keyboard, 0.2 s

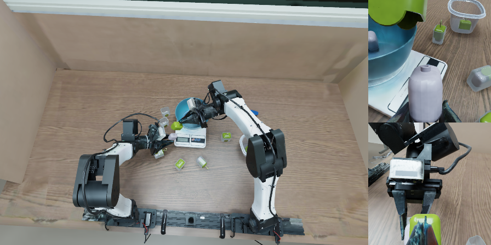R -11 710 372, -93 25 -26, -28 -2 96, 3. L -66 814 336, 90 35 25, 29 -7 -95, 21. Camera 928, 0 89 46, 100 0 0

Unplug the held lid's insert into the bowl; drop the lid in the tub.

R> d15 r6 s2 k4 e3 l3 x3 L> d1 r6 w5 q1 j1 x21
